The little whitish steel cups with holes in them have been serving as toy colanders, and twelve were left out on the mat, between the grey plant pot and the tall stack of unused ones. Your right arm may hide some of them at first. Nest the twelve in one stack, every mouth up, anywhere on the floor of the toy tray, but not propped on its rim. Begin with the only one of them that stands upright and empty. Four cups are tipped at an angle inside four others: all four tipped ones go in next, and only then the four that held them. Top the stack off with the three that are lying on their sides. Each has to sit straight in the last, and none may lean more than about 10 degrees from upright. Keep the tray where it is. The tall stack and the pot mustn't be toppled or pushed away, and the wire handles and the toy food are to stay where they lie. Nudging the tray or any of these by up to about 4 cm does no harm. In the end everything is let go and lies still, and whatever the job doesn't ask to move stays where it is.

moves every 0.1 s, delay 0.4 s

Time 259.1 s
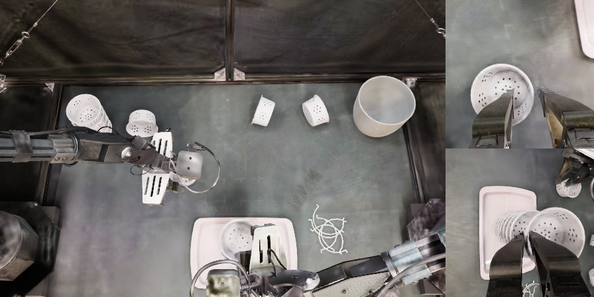C567 R501698280457583536498460591003 L472733327542591501488507401027

R501500498 L500499498
R501503497 L500499498
R501506497
R501507495 L502493499
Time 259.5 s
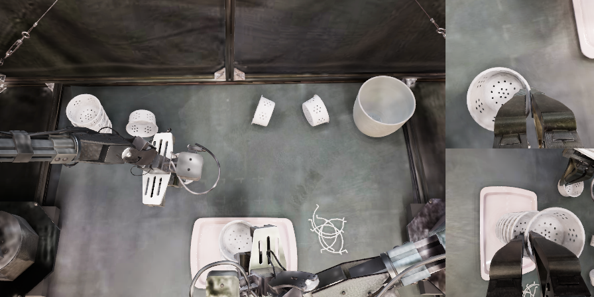C567 R501698280457583536498460591003 L472734327542591501487507401002

R501507495498500500498 L504487501
R500505497494500500498 L505481502
R500505498490500500498 L507476504
R500502502486500500498 L509468503502500497500
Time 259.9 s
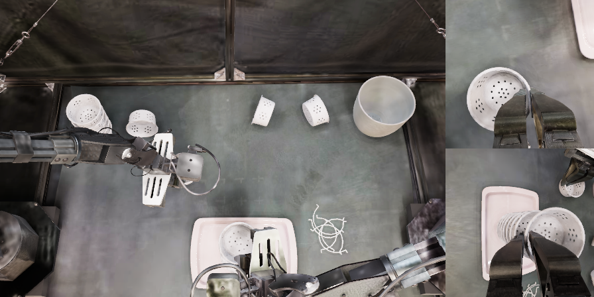C567 R501699279457583535498460591003 L472734327542591501487507401002

R500500506484501500498 L510462501503500497500
R500496506484501501498 L511455497505501497500
R500496506484501501498 L512452496507502497500
R500496504489501501498 L510463498506502497500
